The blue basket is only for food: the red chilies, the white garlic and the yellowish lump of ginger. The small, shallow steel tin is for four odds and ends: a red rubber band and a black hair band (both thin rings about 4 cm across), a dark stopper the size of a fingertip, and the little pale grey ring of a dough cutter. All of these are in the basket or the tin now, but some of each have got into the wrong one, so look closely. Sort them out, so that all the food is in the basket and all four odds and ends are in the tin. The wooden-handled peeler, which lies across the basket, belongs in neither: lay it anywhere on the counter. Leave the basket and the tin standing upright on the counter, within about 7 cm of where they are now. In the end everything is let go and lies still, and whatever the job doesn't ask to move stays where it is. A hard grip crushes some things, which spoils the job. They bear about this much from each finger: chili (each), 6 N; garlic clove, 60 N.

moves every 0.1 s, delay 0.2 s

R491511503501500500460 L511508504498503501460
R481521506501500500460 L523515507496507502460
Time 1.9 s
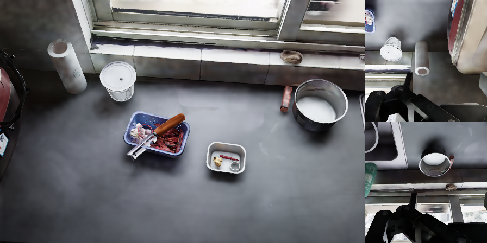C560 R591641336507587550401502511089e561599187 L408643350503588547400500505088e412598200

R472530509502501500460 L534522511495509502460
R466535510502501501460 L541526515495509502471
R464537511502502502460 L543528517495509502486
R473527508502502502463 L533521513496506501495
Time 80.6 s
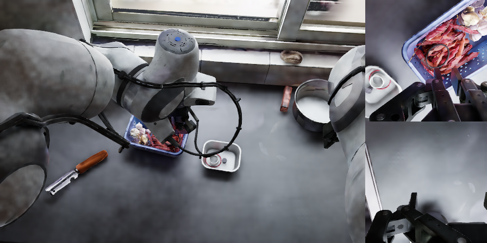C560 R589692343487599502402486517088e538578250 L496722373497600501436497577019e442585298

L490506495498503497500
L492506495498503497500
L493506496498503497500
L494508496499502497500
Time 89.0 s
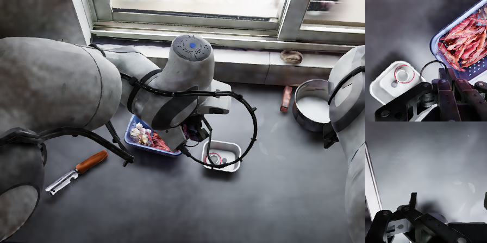C560 R589692343486599502402486517088e538578250 L505719365499600500439499579006e443584294

L543505498
L538511499
L532515501
L527516502
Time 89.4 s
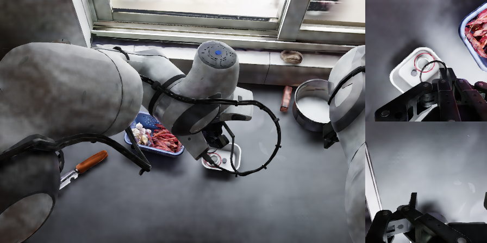C560 R589692343486599502402486517088e538578250 L517719361499600500439500579006e447586295

L522513504
L520511506
L517510507
L516509507502498498495
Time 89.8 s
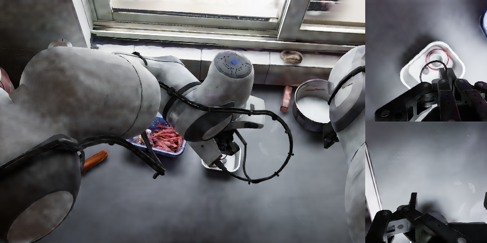C560 R589692343486599502402486517088e538578250 L522724359498600499438500579006e451589297

L516508507502498498495
L515508506501498498495
L515507506
L515508507501499498495
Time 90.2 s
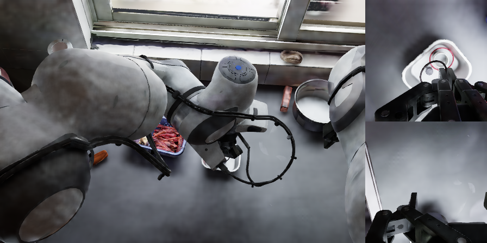C560 R589692343486599502402486517088e538578250 L524727358498600499438500579006e453591298

L514505508501498498495
L512503508502498498495
L511501508502498498495
L510500508502498498495
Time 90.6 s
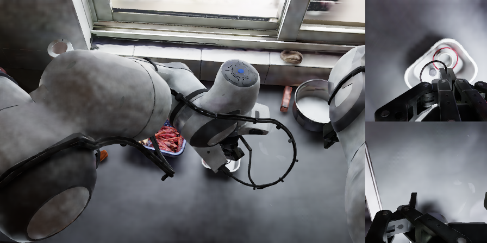C560 R589692343486599502402486517088e538578250 L525729358498600498439500579006e454592299

L510499508501498498495
L510499508501498498495
L508500507
L506501505
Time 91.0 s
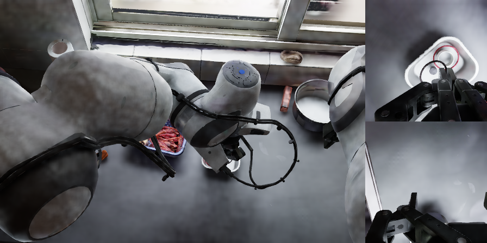C560 R589692343486599502402486517088e538578250 L526729358498600499438500579006e454592299

L503501502
hold
hold
hold
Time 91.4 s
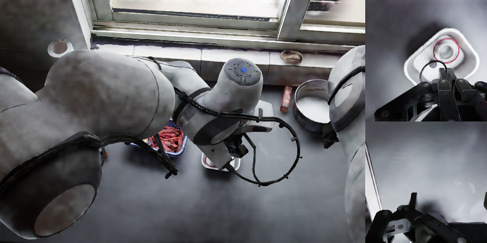C560 R589692343486599502402486517088e538578250 L528729360499600500437500578006e455593300

hold
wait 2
L498504501
L498509501
L498512500
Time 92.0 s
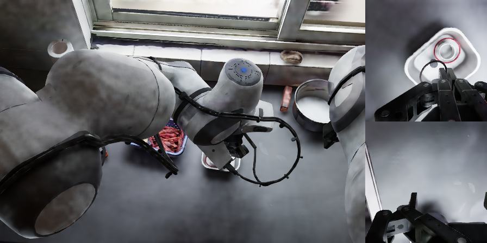C560 R589692343486599502402486517088e538578250 L528729360500600500437500578006e455593301

L499515499
L499514499
L499512499
L499507500
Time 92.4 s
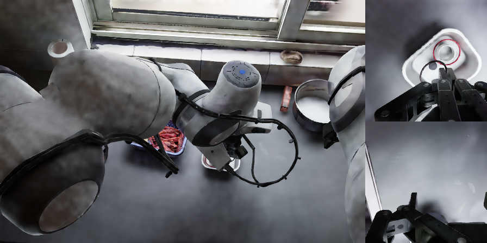C560 R589692343486599502402486517088e538578250 L528732360500600500437500578006e456594301

L499504501
L499502501500500500514
L499501501501500500509
L500501501501500500509
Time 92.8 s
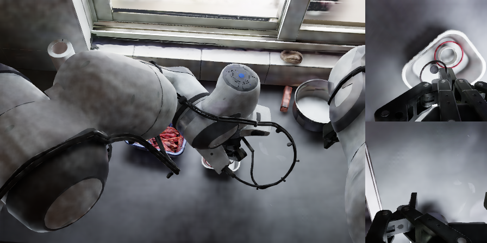C560 R589692343486599502402486517088e538578250 L527734360500600499437500578006e456595302

hold
hold
hold
hold
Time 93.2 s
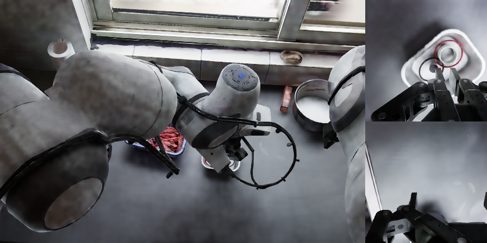C560 R589692343486599502402486517088e538578250 L528734360500600500437500578015e456595302

hold
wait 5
L499490499
L499481499
L499460500
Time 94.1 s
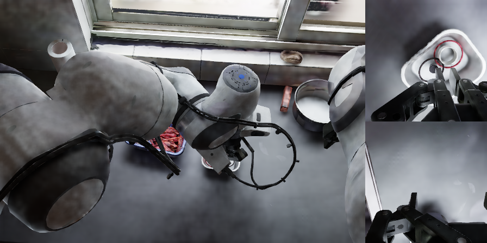C560 R589692343486599502402486517088e538578250 L528734360500600500437500578015e456595302

L498440499
L490424496
L484415492
L468421487497500499540
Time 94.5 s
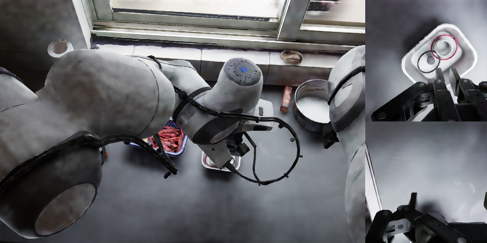C560 R589692343486599502402486517088e538578250 L528726362500600502437498578015e454592299

L454431481496501499540
L445452478495502499540
L443468476495502498540
L446478476496502498540
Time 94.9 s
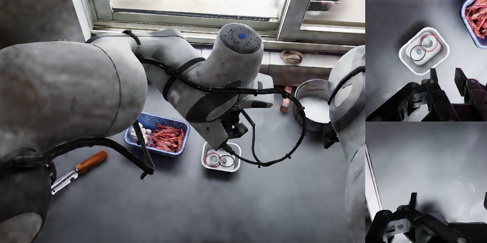C560 R589692343486599502402486517088e538578250 L521704363498600504436496577036e445583289

L460486478496503498534
L462486480496503498521
L461485481497503498509
L456483482497503497500
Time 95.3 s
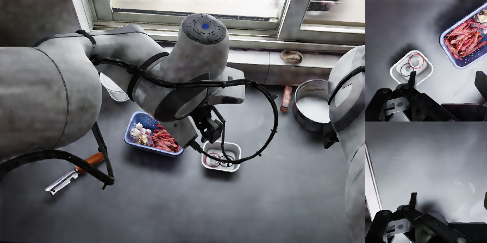C560 R589692343486599502402486517088e538578250 L505697359498600503436497576089e435576280

L463484483497502497500
L461482483497502497500
L459482482497503497500
L455481481497503498500
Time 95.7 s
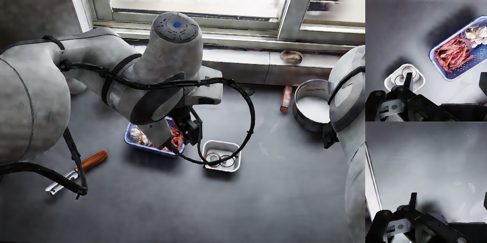C560 R589692343486599502402486517088e538578250 L495695358498600502436497576088e430574274

L464484482497503498500
L463483482497502497500
L461483481497503497500
L459483481497503497500
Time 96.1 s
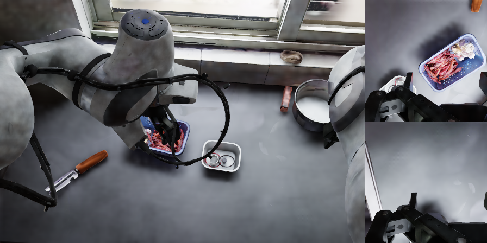C560 R589692343486599502402486517088e538578250 L484692356497600502436496576088e424573267

L465484483497503497500
L469485483498503497500
L474486484498503497500
L477488485498503497500
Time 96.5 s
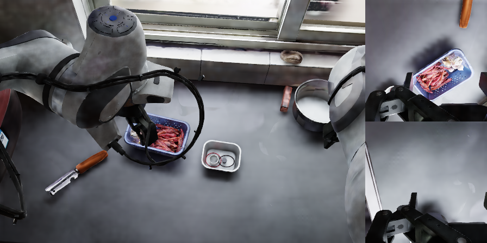C560 R589692343486599502402486517088e538578250 L473688354497600502436497577088e418572260

L480489486498503497500
L482490488498503497500
L485491489498503498500
L489492490498503498500
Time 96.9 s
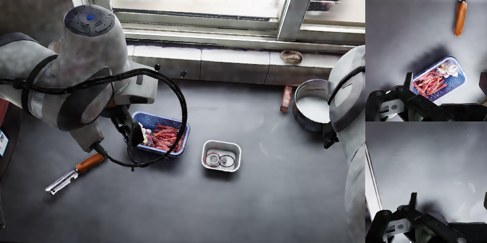C560 R589692343486599502402486517088e538578250 L466686353498600502436497576088e415572255

L490492490498503498500
L489492490498503498500
L487492490498503498500
L487492491498503498500
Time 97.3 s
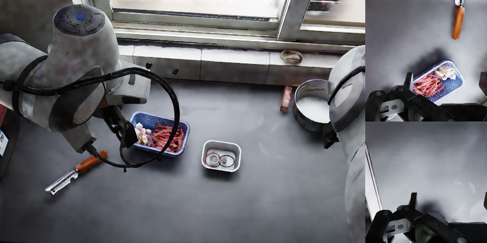C560 R589692343486599502402486517088e538578250 L464685352498600502435497576088e414572253

L490492491498503498500
L493493492498504498500
L495494492498504498500
L496494492498504498500
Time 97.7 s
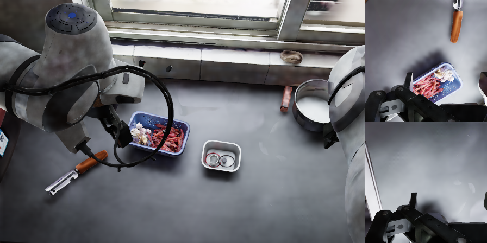C560 R589692343486599502402486517088e538578250 L462685351498600501435498576088e413573252

L496494492498503498500
L497495493499502498500
L499496495
L501498496
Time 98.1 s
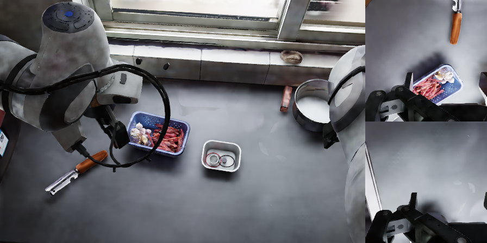C560 R589692343486599502402486517088e538578250 L460684351498600500436499577088e412573251

L502500497
L502501499
L502501500
L502501501
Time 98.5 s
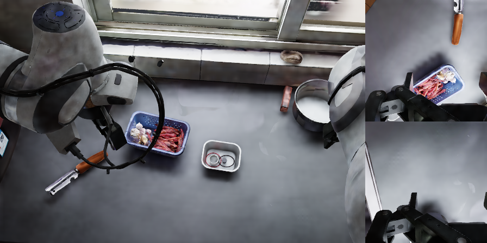C560 R589692343486599502402486517088e538578250 L460683349500600500437500578088e411573248

L501501502
L501501502
L500501502
L501501502
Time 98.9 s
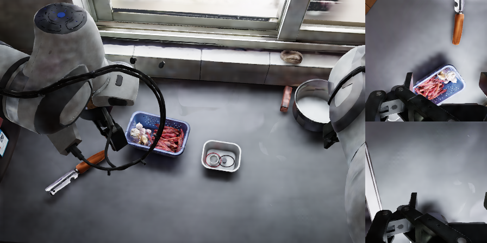C560 R589692343486599502402486517088e538578250 L460683349500600500437500578088e412573248

L501501502
L501501502
L501501502
L501501502
L501501502
L501501502
L501501502
L501500502
L501500502
L501499502
L501499502
L501499502
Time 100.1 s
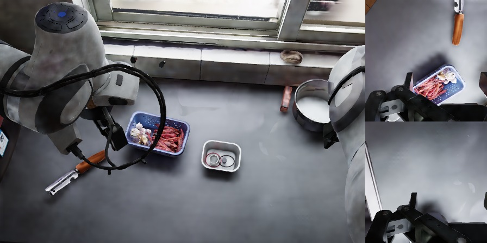C560 R589692343486599502402486517088e538578250 L460683349500600500437500578088e412573249

done
